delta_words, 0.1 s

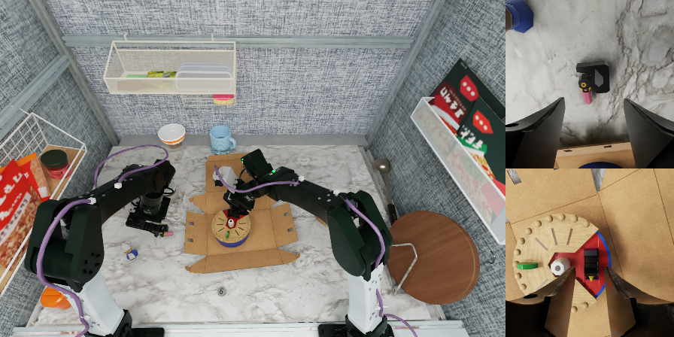R -53 708 436, -71 70 11, 18 3 98, 32. L -302 742 395, -38 93 2, 4 -1 100, 64. Camera 806, 1 76 65, 100 -1 0

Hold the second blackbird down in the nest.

R right 2 up 12 near 19 tipnear 5 ccw 4 tipright 6 open 1 L open 1
